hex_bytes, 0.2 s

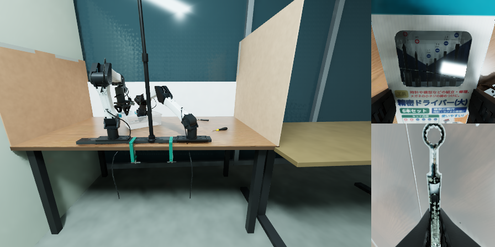R -416 326 1313, -33 87 37, 48 49 -73, 10. L -465 217 1092, 4 100 4, 85 -1 -53, 74. Camera 369, 0 26 97, 100 0 0

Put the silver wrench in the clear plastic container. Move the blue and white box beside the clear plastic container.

7FF8108137F28097F6FFF80080080080080080068C
